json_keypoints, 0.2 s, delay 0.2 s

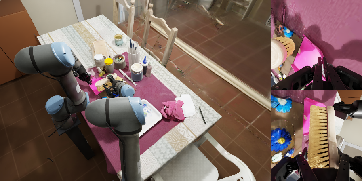R 408 328 130, 4 86 -51, -23 51 83, 67. L 284 480 48, 18 -41 -89, -55 71 -44, 6. Camera 79 -459 1082, 35 50 -79, 82 -58 0
{"right": {"points": [402.3, 225.1, 191.5, 417.7, 305.6, 93.6, 397.5, 350.1, 165.9]}, "left": {"points": [261.6, 529.4, 154.7, 276.6, 489.2, 41.9, 291.0, 470.8, 53.4]}}

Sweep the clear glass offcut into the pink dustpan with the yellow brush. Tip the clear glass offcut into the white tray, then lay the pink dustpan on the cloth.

{"right": {"points": [403.4, 217.7, 197.6, 414.4, 308.6, 116.4, 403.1, 333.0, 156.5]}, "left": {"points": [261.7, 529.4, 154.8, 278.3, 487.2, 43.3, 289.3, 473.0, 52.1]}}
